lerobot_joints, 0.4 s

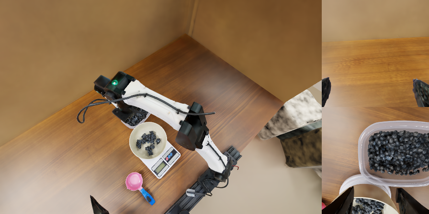R joints 21 131 131 -86 0 8, 425 -85 151, 6 3 -100, 23 -97 -2, 45. L joints 2 2 0 -6 6 3, 244 240 167, 99 -7 -11, -8 -100 -5, 96. Camera 144 -32 766, 33 -28 -90, -64 -77 0
{"right_j1.pos": 21.1, "right_j2.pos": 131.1, "right_j3.pos": 131.3, "right_j4.pos": -86.5, "right_j5.pos": -0.1, "right_j6.pos": 7.8, "right_grip.pos": 46, "left_j1.pos": 2.0, "left_j2.pos": 1.6, "left_j3.pos": 0.0, "left_j4.pos": -5.5, "left_j5.pos": 6.1, "left_j6.pos": 3.2, "left_grip.pos": 100}

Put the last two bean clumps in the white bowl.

{"right_j1.pos": 20.3, "right_j2.pos": 131.7, "right_j3.pos": 128.4, "right_j4.pos": -84.2, "right_j5.pos": 0.2, "right_j6.pos": 8.1, "right_grip.pos": 47, "left_j1.pos": 2.0, "left_j2.pos": 1.6, "left_j3.pos": 0.0, "left_j4.pos": -5.5, "left_j5.pos": 6.1, "left_j6.pos": 3.2, "left_grip.pos": 100}
